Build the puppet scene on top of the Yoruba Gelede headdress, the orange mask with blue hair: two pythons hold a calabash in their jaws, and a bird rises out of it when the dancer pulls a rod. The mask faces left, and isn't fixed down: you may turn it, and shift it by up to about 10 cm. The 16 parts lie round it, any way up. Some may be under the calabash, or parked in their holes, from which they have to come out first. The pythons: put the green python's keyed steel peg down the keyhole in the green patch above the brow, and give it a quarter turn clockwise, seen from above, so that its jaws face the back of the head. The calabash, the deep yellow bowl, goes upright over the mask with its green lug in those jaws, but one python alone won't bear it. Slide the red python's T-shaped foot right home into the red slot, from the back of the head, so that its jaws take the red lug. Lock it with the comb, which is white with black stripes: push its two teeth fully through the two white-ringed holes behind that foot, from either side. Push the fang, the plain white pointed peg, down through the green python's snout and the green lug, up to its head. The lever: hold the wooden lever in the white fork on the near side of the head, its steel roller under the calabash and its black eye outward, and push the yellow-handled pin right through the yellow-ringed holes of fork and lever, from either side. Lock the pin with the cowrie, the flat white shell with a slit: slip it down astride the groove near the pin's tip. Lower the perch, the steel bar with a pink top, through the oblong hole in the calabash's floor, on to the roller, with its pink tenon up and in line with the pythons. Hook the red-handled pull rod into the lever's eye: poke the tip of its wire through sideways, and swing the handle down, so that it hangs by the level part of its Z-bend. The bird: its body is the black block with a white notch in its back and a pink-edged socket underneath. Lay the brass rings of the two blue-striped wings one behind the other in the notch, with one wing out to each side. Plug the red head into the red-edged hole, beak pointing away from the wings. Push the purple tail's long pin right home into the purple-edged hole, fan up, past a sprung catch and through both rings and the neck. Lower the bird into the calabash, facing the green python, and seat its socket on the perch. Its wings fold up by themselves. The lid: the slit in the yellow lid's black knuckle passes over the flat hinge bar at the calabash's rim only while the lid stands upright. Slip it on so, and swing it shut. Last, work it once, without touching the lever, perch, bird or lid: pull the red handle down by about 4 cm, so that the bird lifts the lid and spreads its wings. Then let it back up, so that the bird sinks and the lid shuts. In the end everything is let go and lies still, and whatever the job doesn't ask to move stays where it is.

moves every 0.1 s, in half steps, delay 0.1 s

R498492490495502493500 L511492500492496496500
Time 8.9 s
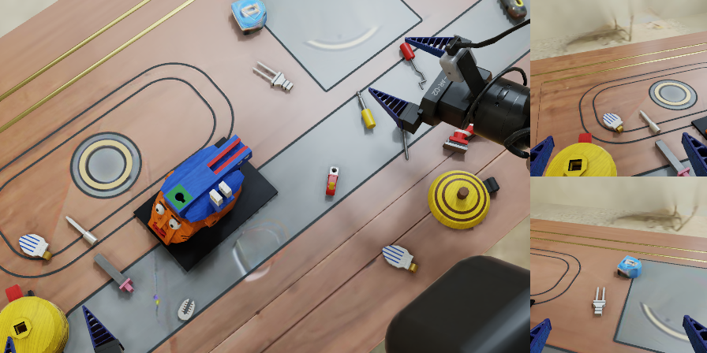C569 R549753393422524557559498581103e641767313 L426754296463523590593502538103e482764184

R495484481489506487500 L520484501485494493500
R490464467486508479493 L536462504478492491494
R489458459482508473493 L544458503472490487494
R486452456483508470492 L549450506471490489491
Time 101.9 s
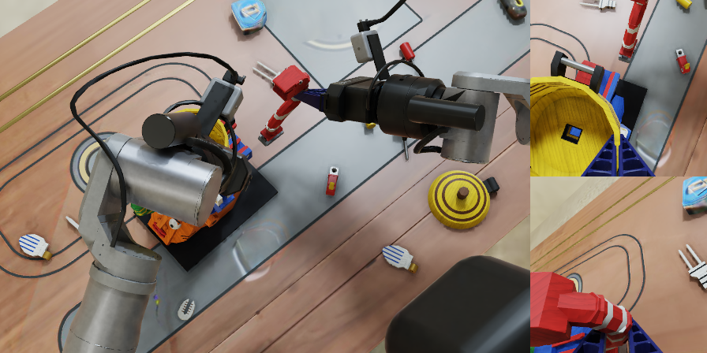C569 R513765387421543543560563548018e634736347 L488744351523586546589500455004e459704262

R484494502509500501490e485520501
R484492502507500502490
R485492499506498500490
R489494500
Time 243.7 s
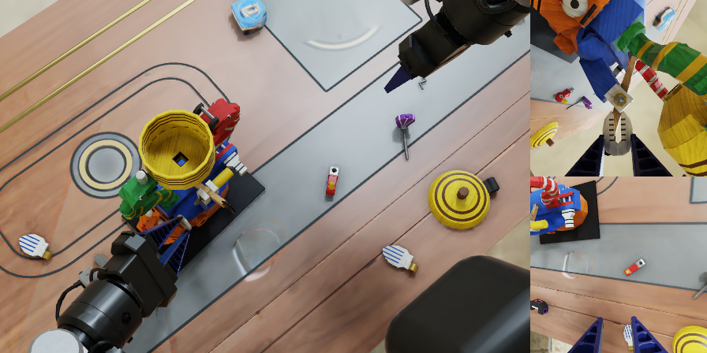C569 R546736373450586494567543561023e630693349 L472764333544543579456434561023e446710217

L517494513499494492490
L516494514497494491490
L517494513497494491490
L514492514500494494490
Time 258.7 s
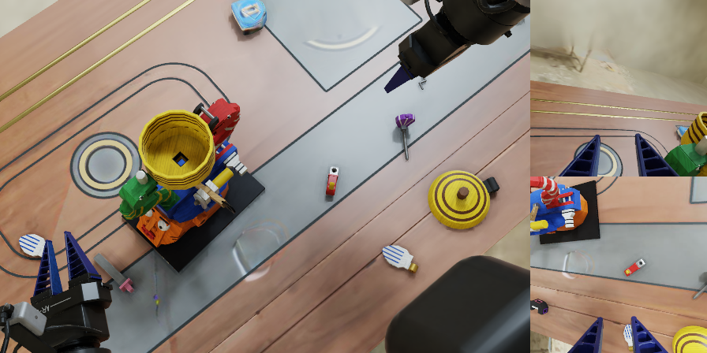C569 R546736373450586494567543561023e630693349 L432739321474505596589461526030e464752191

L484526457485492518500e534528483
L487526458485494518500e533526486
L487526458486496516500e533524486
L489524457486496514500e533522486
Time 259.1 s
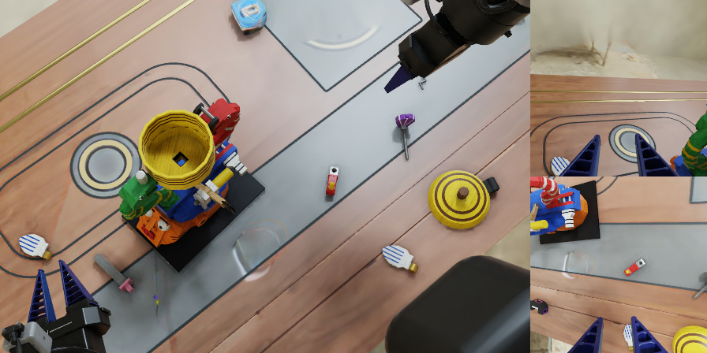C569 R546736373450586494567543561023e630693349 L429744312469511594592477533030e471758188

L491524457486496514500e531520487
L494522460488496513500e531518487
L495522463487498511500e528514488
L497520467489498510500e524512491
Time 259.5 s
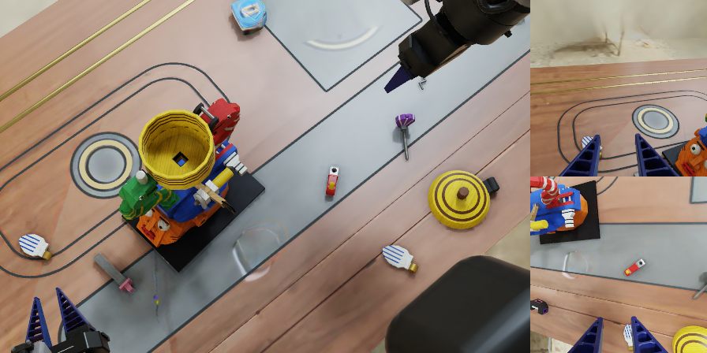C569 R546736373450586494567543561023e630693349 L427749304465518592593490537030e477762185

L495516470491498510500e523512492
L497516474490498508500e521510493
L498512477491500505500e517508494
L500510481495500504500e515506495
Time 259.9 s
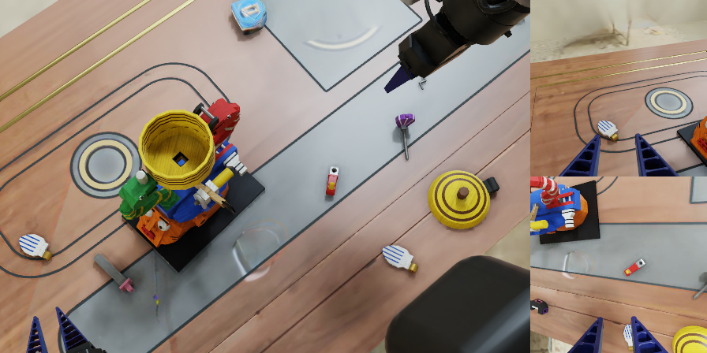C569 R546736373450586494567543561023e630693349 L426753298463522590593499538030e481764184

L499506485497498503500e513504495
L501504491e508502497
Le502502499
hold
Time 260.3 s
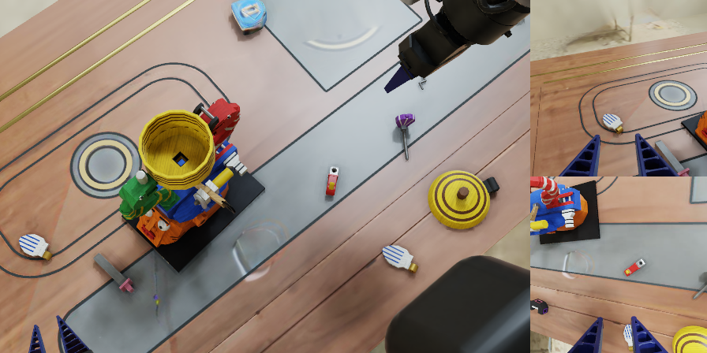C569 R546736373450586494567543561023e630693349 L426754296463523590592502538030e482764183

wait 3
L501500502492500496500
L501498504485498493500
L502486506478496491500
L505486507472494487500
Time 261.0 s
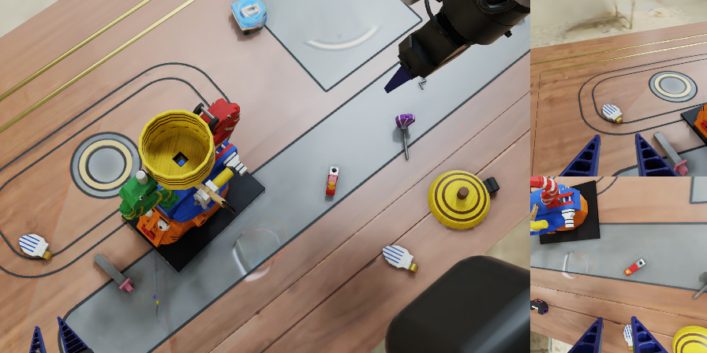C569 R546736373450586494567543561023e630693349 L427755296463532587592500539030e477761185

L503484509472494487500
L506486511472496487500
L506496511469494486500
L507500512469492486500
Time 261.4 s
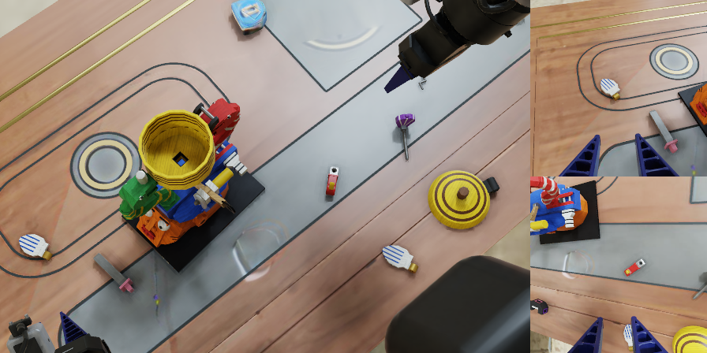C569 R546736373450586494567543561023e630693349 L428753297464554576590499544030e461749192

L513512519471492485500
L515520524471490485500
L522536532473490484500
L526544537476488485500
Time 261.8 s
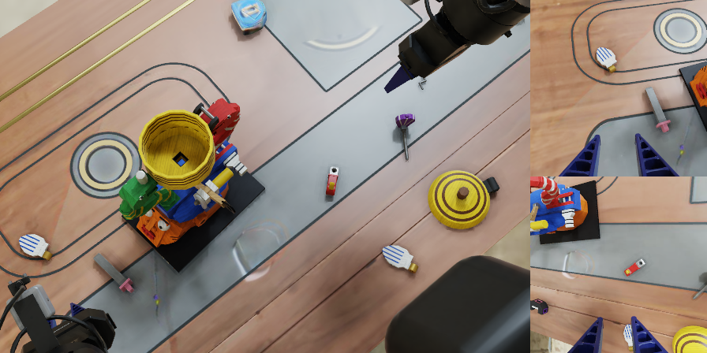C569 R546736373450586494567543561023e630693349 L431757301467573560586498550030e451736204

L521536529483492489500
L521536529488494491500e490482542
L522548530488490491500e492486543
L524554532487490492500
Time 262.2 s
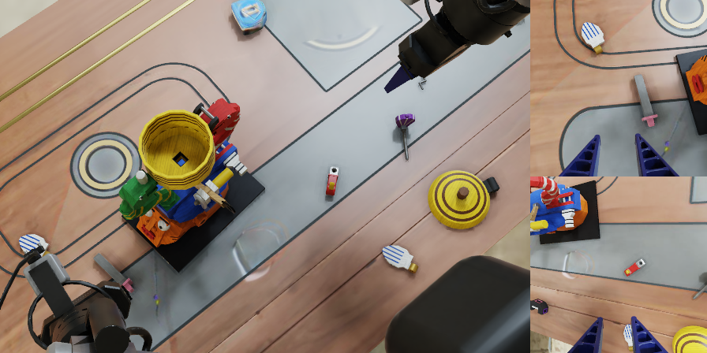C569 R546736373450586494567543561023e630693349 L436766307470582549582497556030e448733217

L525556534489488493500
L522558530492488495500
L520556527492490495500e504502539
L512534517495494498500e499486522
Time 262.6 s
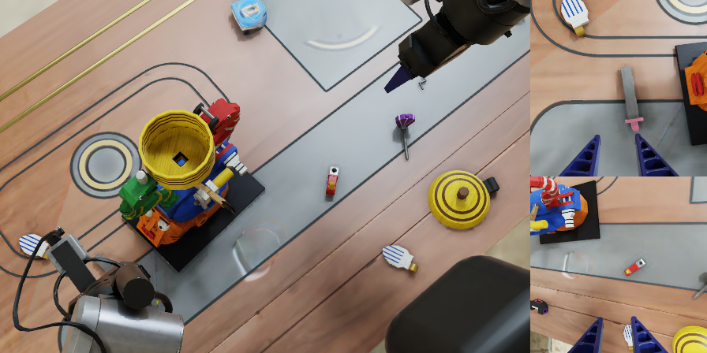C569 R546736373450586494567543561023e630693349 L441778313471587540577497563030e448736227

L506526511496494499500
L503530508496490499500
L505532509493492498500
L502524506496494499500e500490517
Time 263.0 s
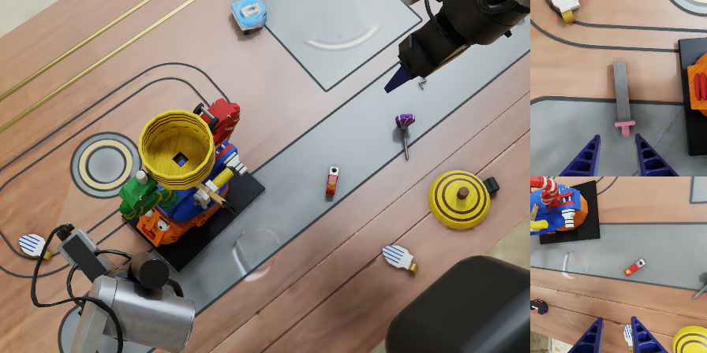C569 R546736373450586494567543561023e630693349 L443784315470589535574498567030e449736232

L500518506498494501500e497484510
L499514503496496501500
L499512504
L501512504497496499500
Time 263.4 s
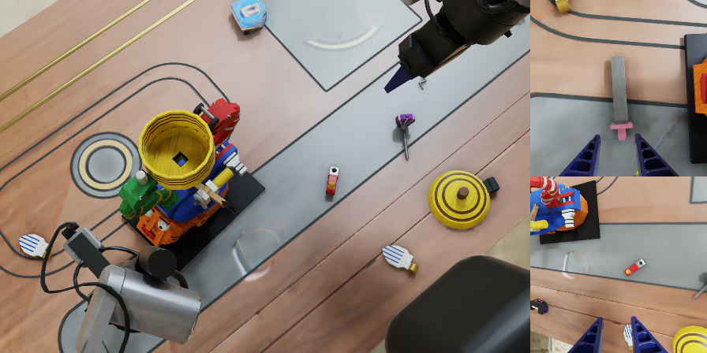C569 R546736373450586494567543561023e630693349 L444788316469589532572500570030e449735234

L501514504
L499512504498496501500e499488509
L499506503e498486505
L496500501
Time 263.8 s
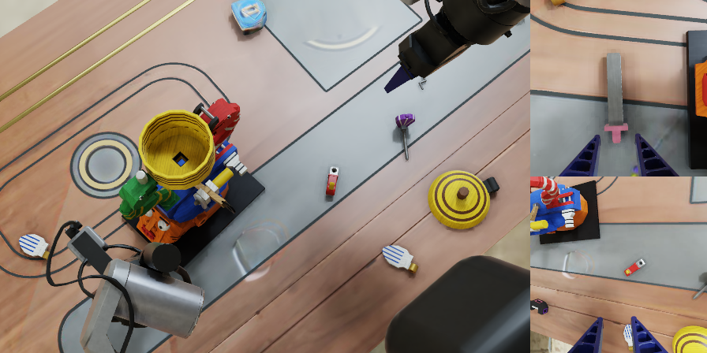C569 R546736373450586494567543561023e630693349 L445791317469590530570500571030e449735236

L496498501
L496498499
hold
hold
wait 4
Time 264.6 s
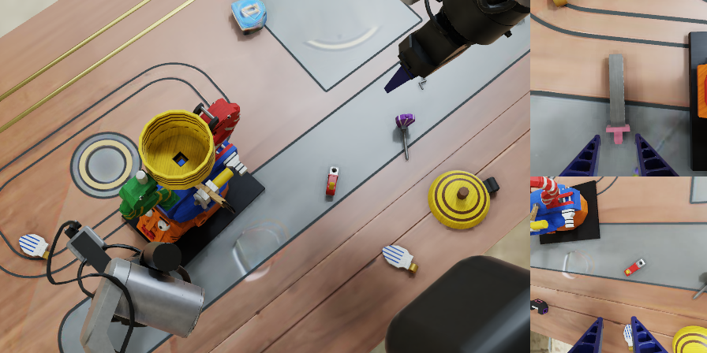C569 R546736373450586494567543561023e630693349 L444791317469590530570501571030e449734236

hold
L496512506
L491524510
L491532510
L493530505
L495526504
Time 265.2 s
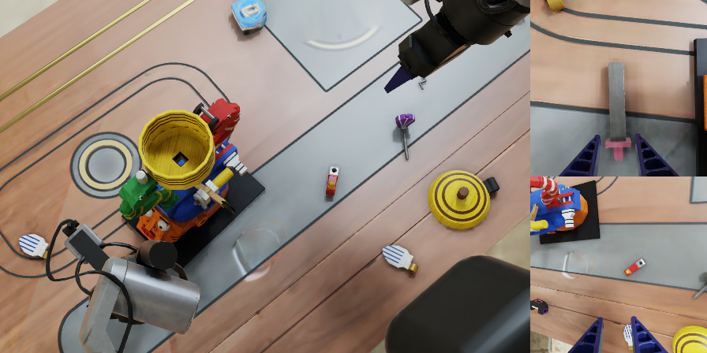C569 R546736373450586494567543561023e630693349 L442795319468590531570500571030e450735237

L495522504
L497516503
L499514503
L499516503
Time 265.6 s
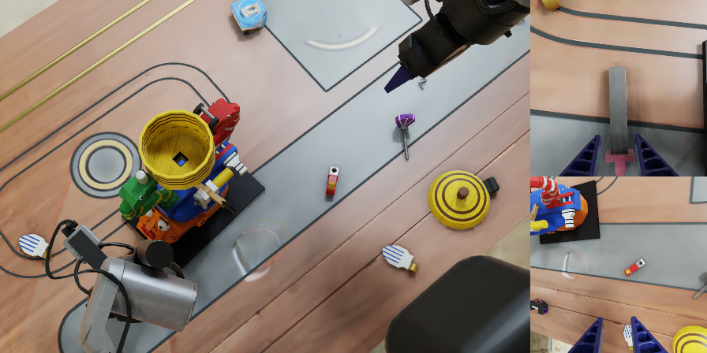C569 R546736373450586494567543561023e630693349 L441798320468590530570500572030e450737237

L497518503
L497516503
L501510502499498498471
L502506499499498498471
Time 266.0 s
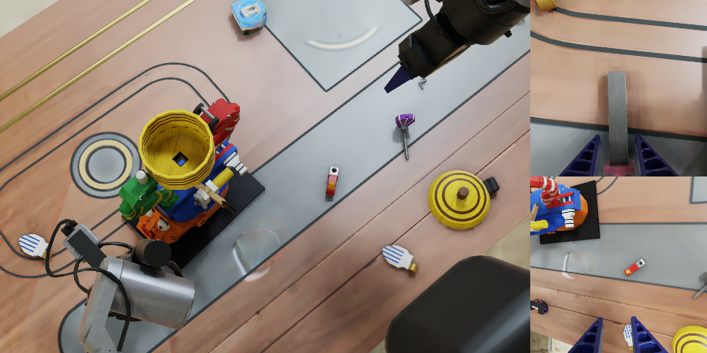C569 R546736373450586494567543561023e630693349 L440800320468590530570500572023e451738238

L502504499499500498484
L502504499499500498487
L502504499500500500487
L502504499500500500487
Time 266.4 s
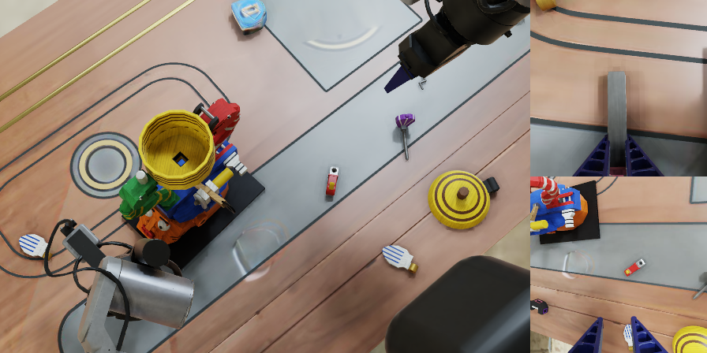C569 R546736373450586494567543561023e630693349 L440800321468590530569500572014e451738238

L504504499
L504504499
L504504499
L502504499
L502504499
L502504499
L502504499
L502504499
L502504499
L502504499
L502504499
L502504499
L502504499
R479488489508500504500 L502486499
R458478479513500508500 L502470499
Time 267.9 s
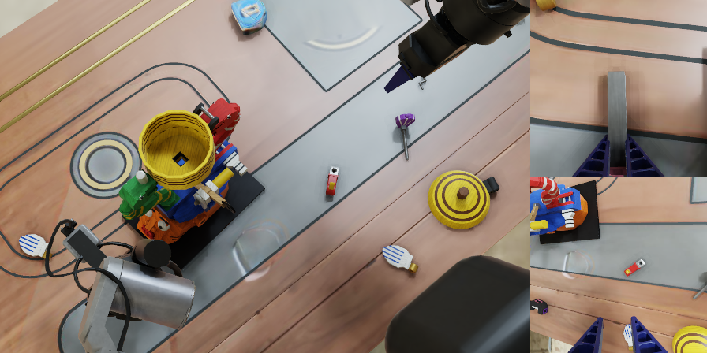C569 R545735373450586494567543561023e630693349 L441800320468590530569500572014e451738238

R446468469519498512505 L506454498501498497490
R445468467521498511505 L508446497504494494490
R445468465521496511500 L509446495506492494490
R463480475513496508500 L504462499505494496490
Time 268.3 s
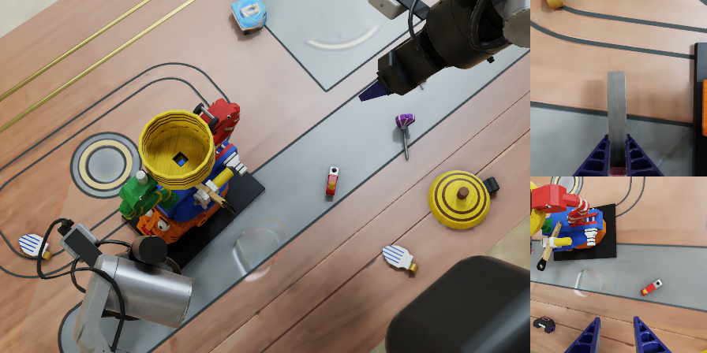C569 R534730367444582505564540566027e629691348 L443793319471591530567497574014e450735237

R461480476513498508500 L514474493505492492490
R450472473517500511500 L526478484507486485490
R440466462520496514500 L527476480509484484490
R463478475513498508500 L517484488505492490490e491482482
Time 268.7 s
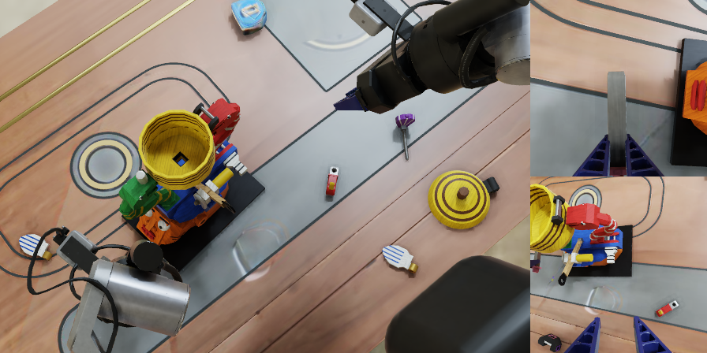C569 R525725363438577514561537570028e627690349 L447788317476592532561488579014e449733235

R463480475513498508500 L518482491505492490490e493478486
R452474473519498510500 L523474494508486487490
R441468462521496511500e456500514 L530468494509484484490
R463478473513498508500e468504512 L518478496505490490490
